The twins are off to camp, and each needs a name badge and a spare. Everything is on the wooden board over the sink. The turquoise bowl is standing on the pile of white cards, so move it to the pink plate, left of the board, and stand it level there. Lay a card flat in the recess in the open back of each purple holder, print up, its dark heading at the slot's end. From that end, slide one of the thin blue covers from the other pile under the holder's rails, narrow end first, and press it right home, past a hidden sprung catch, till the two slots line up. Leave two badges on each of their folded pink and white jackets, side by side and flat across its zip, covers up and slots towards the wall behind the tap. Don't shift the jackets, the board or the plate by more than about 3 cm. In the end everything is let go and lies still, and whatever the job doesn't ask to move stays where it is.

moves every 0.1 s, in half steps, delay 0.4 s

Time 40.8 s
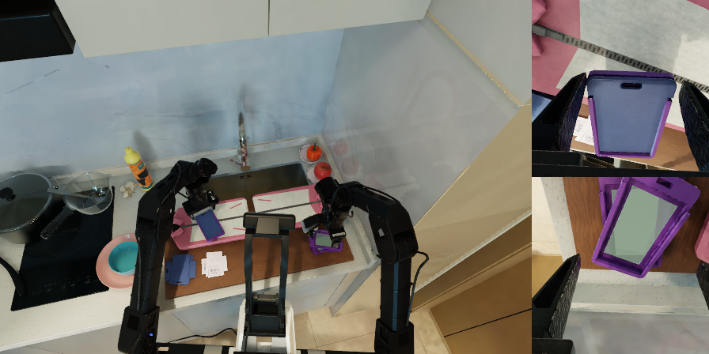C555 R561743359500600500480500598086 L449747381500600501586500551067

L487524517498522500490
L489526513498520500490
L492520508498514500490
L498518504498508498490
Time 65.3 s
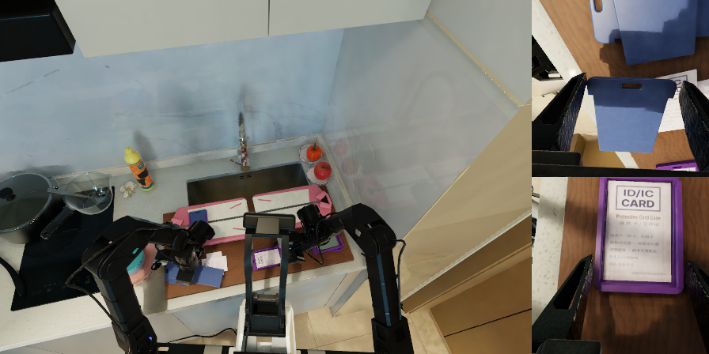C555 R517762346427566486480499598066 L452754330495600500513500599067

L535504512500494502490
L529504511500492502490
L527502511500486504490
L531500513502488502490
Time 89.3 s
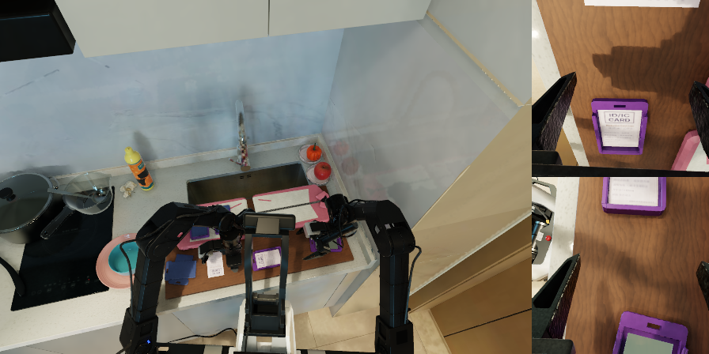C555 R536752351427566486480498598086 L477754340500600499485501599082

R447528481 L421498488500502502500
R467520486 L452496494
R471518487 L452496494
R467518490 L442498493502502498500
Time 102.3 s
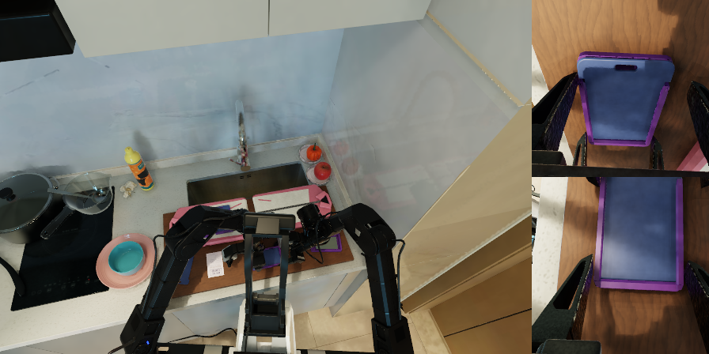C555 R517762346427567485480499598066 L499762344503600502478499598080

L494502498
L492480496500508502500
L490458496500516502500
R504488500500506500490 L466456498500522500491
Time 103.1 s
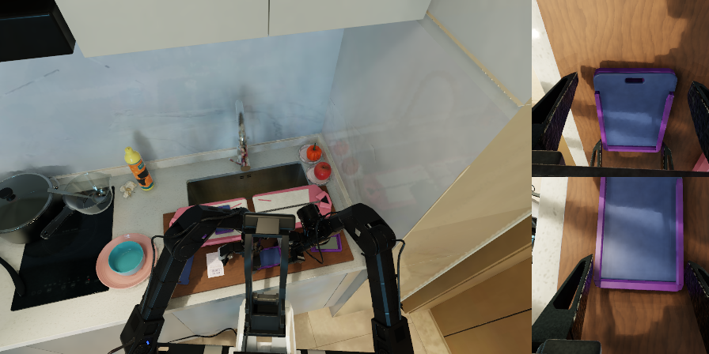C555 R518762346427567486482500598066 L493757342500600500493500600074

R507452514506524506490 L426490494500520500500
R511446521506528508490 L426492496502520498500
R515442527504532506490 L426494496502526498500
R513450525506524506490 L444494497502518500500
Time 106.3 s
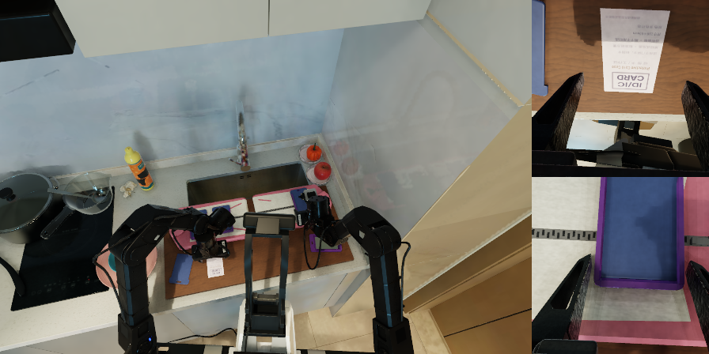C555 R544758389485567573598499521077 L463754339500600499598500518071

R498492504
R500494504
R502474500498500500500
R502454500496500500500
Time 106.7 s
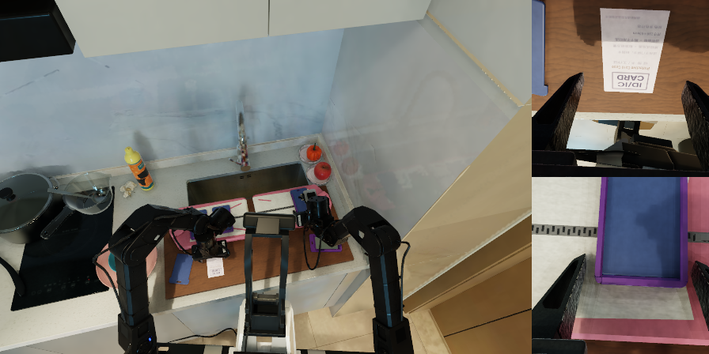C555 R543758389485567572598499521077 L463754339500600499598500518071

R515456485484502497500
R525466473474502495500
R532480458468502494512
R534486452468502494512
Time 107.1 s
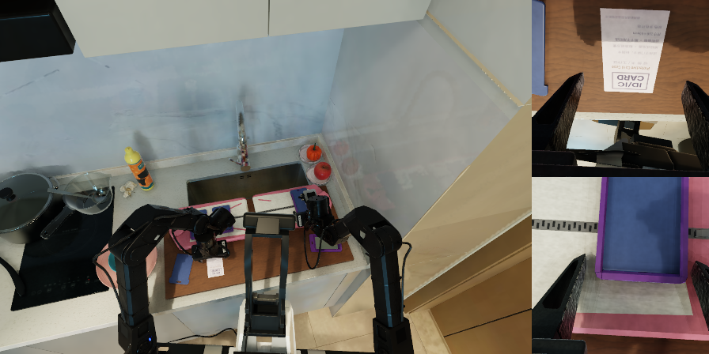C555 R545755387485572568598499522077 L463754339500600499598500518071

R536488450468500494506
R536490454468500494500
R523490477482502495500
R519492483484502495500
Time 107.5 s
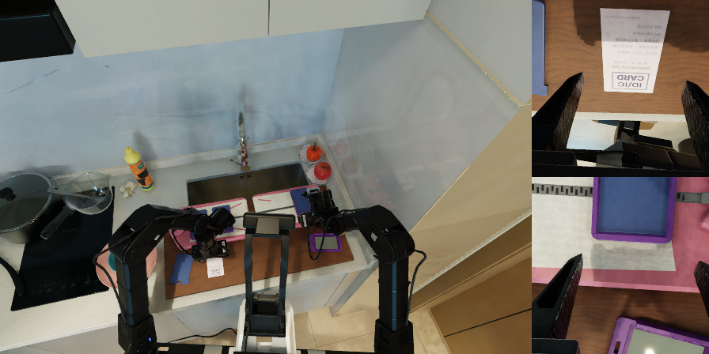C555 R549753378488585551597500522088 L463754339500600499598500518071

R519496475480502495500
R519498479480502495500
R515498483480502495500
R513496487482502497500
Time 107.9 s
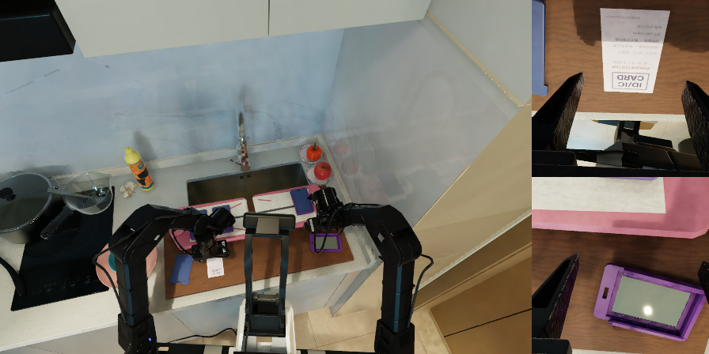C555 R554753370492594534597500523088 L463754339500600499598500518071

R511500489484500497500
R510500494486502497500
R504500500494502498500
R506502500490502496500
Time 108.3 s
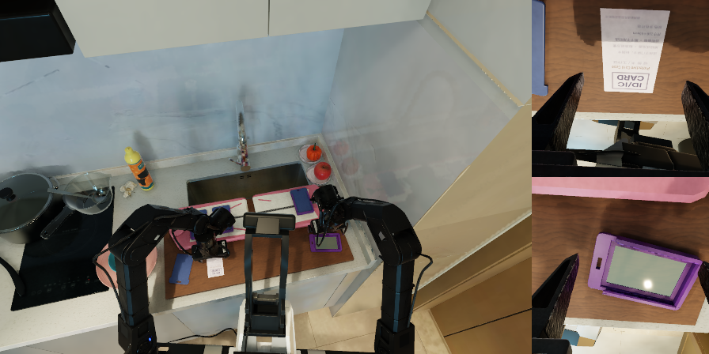C555 R558752364496598518597500522088 L463754339500600499598500518071

R508500494482500495500
R508502494480500495500
R506500498488502497500
R502500504496462498500
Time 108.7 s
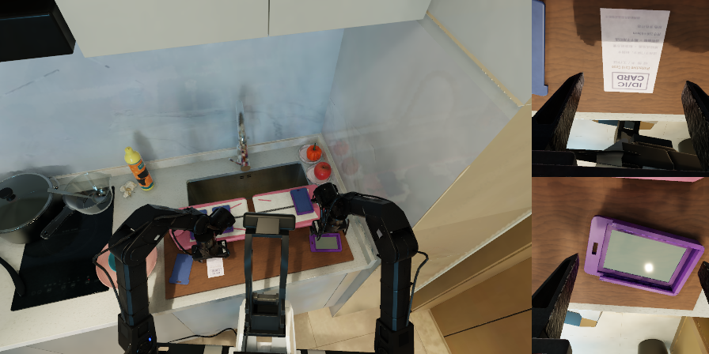C555 R559752362498599510597500522088 L463754339500600499598500518071

R500500506500422502500
R498502506500410502500
R500502506502410500500
R500502504502412500500
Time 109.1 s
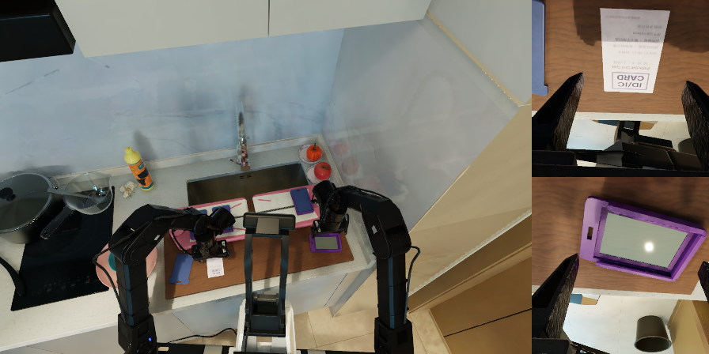C555 R560752361501600500594499534088 L463754339500600499598500518071

R500500504502412500500
R500500504502412502500
R500500504502412502500
R500500502502450500500
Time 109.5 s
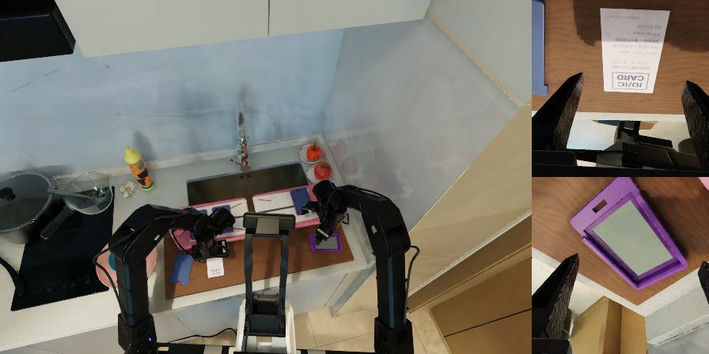C555 R560752361500600500551500586088 L463754339500600499598500518071

R498500504502490500500
R498500504
R500500504
R500500506
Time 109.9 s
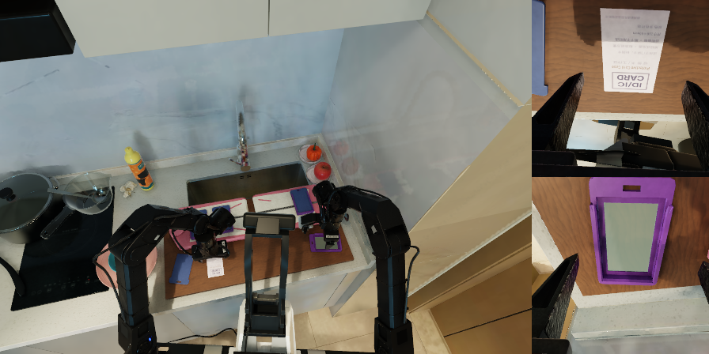C555 R560752361500600499497501600088 L463754339500600499598500518071

R500500504
R500498504
hold
hold
hold
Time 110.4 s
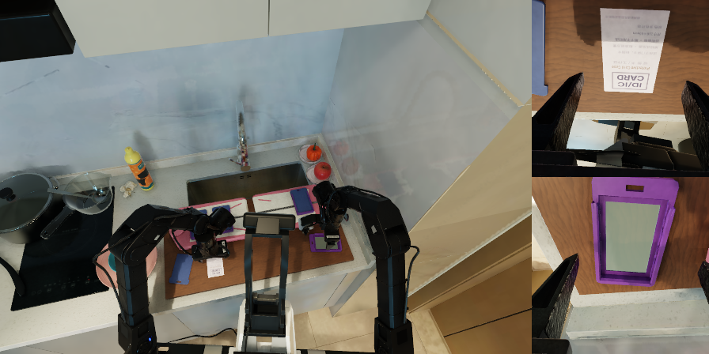C555 R560752361500600500497500600088 L463754339500600499598500518071

R514506493
R525512487
R531534486
R528552493
R518548493
R508538492
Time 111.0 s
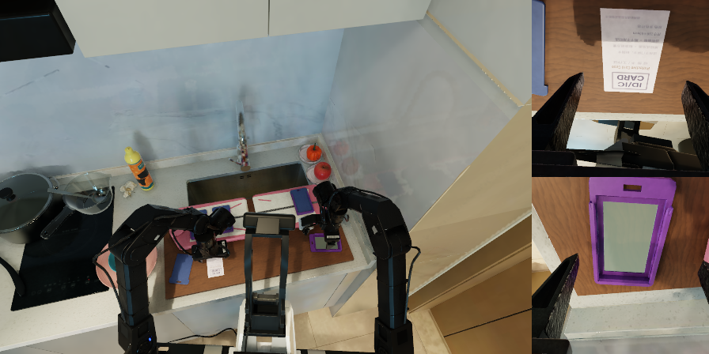C555 R563754360500600501497499600088 L463754339500600499598500518071

R502526494
R500520498
R502514496498502500464
R502510496498502500464
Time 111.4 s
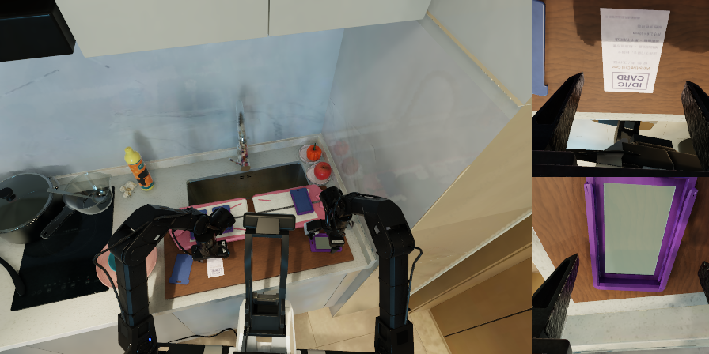C555 R565761360500600502497498600088 L463754339500600499598500518071

R502506496498500500478
R502504498498500500487
R502506498498500500487
R502506498498500500487
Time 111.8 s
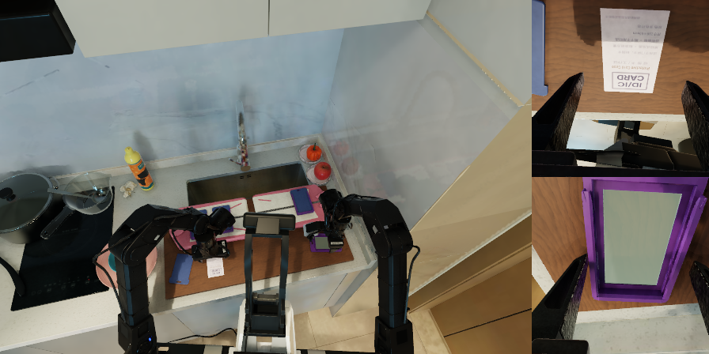C555 R565762360500600502498498600066 L463754339500600499598500518071

R502504498
R502504498
R494482498500498498490
R488458497
R460454492500494500490
R433460491504490502490
R433470489504490502490
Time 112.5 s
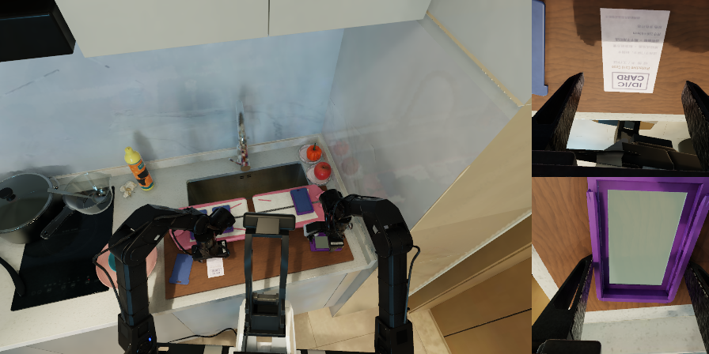C555 R565762359500600500498500600066 L463754339500600499598500518071

R435480485502492502490
R429486485502492500490
R425488484502490500490
R423492482502490502490
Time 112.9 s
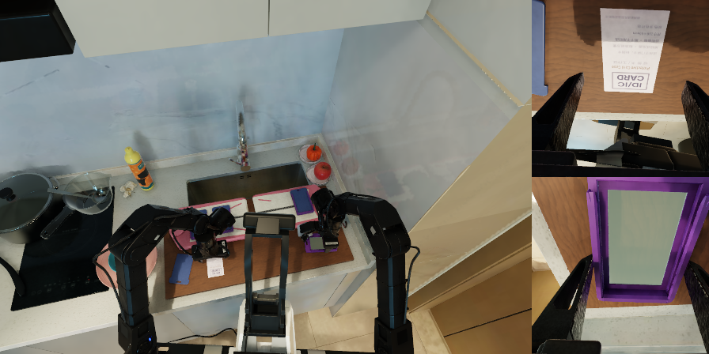C555 R556756356500600499494501600066 L463754339500600499598500518071

R423492482502492502490
R425492484502492502490
R425494484502490502490
R425494484504490500490
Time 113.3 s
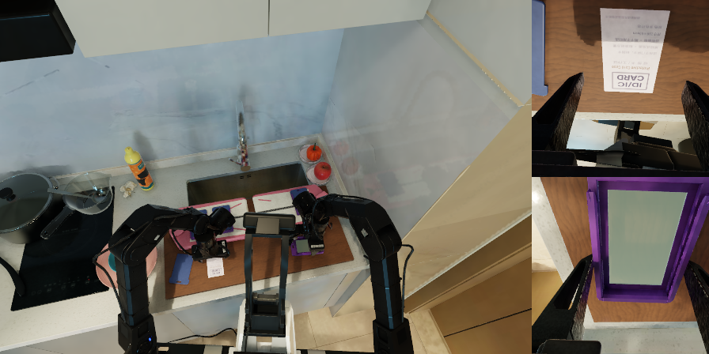C555 R542755353500600499491501600066 L463754339500600499598500518071

R425494482502492500490
R433496483502492502490
R445498489502492502490
R455498490502494502490
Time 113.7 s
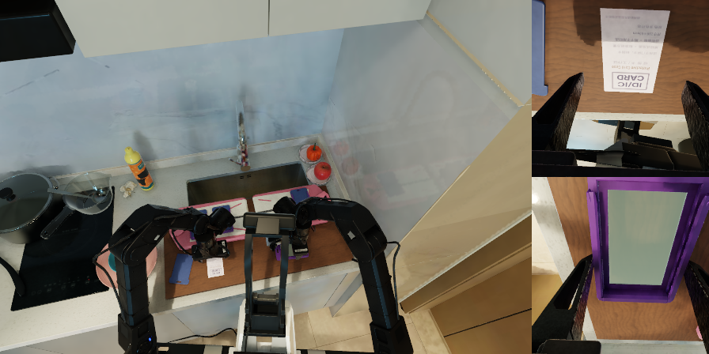C555 R529755349501600499486501599066 L463754339500600499598500518071

R462498492
R472496495504496502490
R480500497504496502490
R486502499502496500490
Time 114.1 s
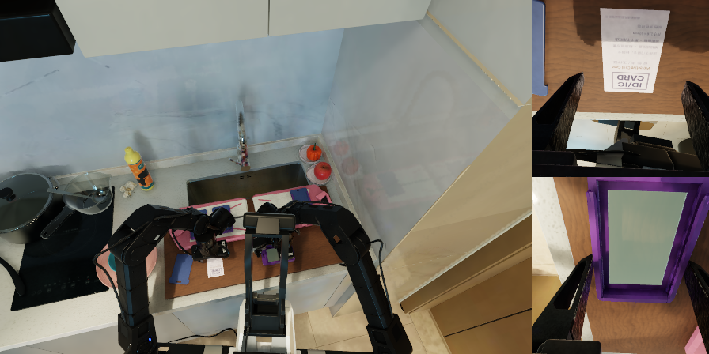C555 R519757346500600499482501598066 L463754339500600499598500518071

R486504499
R486506499502496502490
R488504499502494502490
R488502499
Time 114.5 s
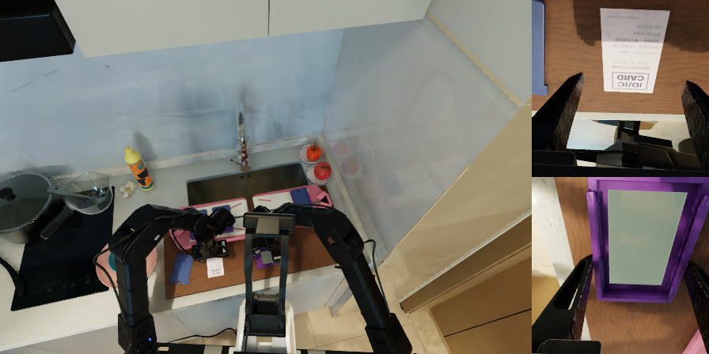C555 R516758345500600499481501598066 L463754339500600499598500518071

R492500496
R492496498
R494492500
R494492500
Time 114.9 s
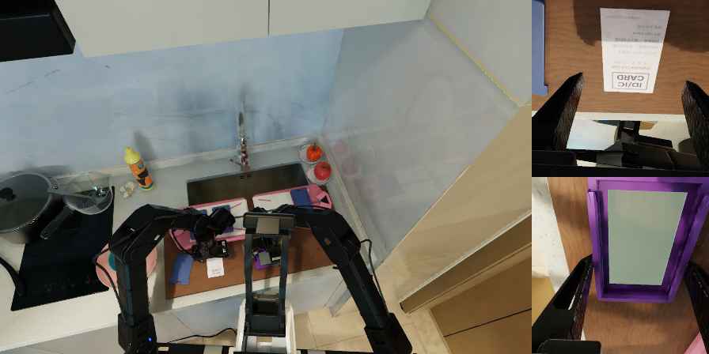C555 R515760345500600499479501598066 L463754339500600499598500518071

R494494500
R494494498
R496494500
R498494502
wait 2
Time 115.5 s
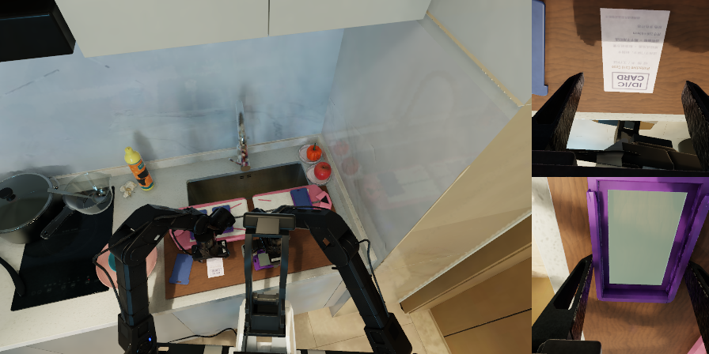C555 R514760345500600499479501598066 L463754339500600499598500518071

R500502500502502500490 L500508498
R498506498502506500490 L500514498
R500510498 L500530498
R502514500498500500490 L498542496
R504514500 L498542496498502502500
R502512502 L498534496
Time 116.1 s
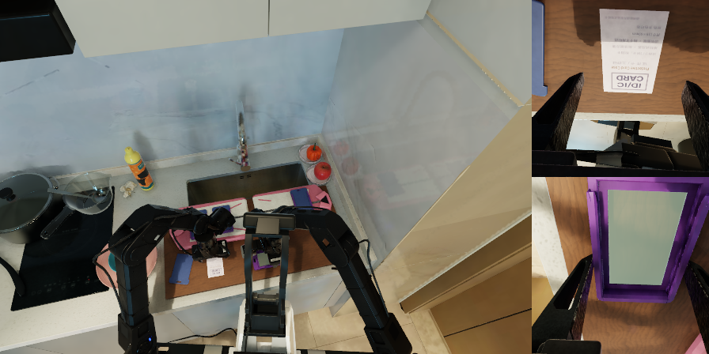C555 R514761345500600501480499598066 L463755340501600500598499519071

R502510500498502500521 L498526498
R504508500498502500521 L496520498
R504504500500502500515 L498514498
R504504500 L498512498
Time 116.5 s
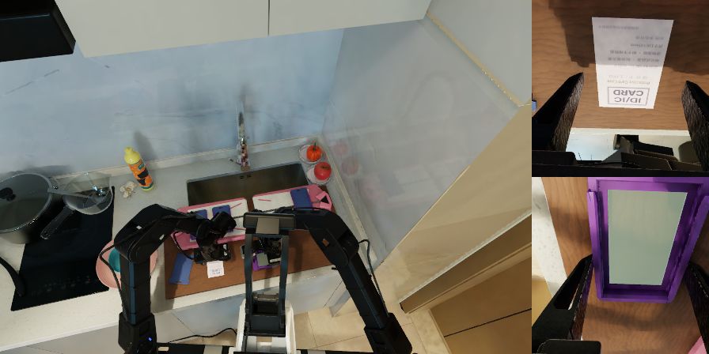C555 R513762345500600501479499598069 L463761339500600500598500518071

R510498502497502512500 L498508498
R516492505495500526500 L498506500
R533484510496502532500 L498506498498500500471
R539482512496504532500 L498506498498500500471
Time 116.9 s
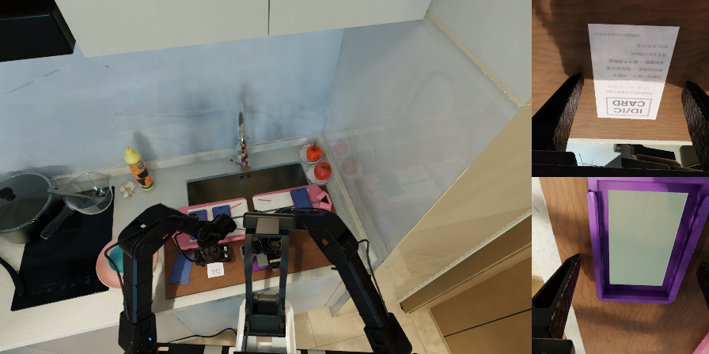C555 R513763345500600501479499598086 L463763339500600500598500518071

R547484510493502530500 L500506500500500498483
R551484510493502530500 L500506500500500498490
R557480511493504530500 L502486500500500498490
R557480513493502530500 L502466502500500500490
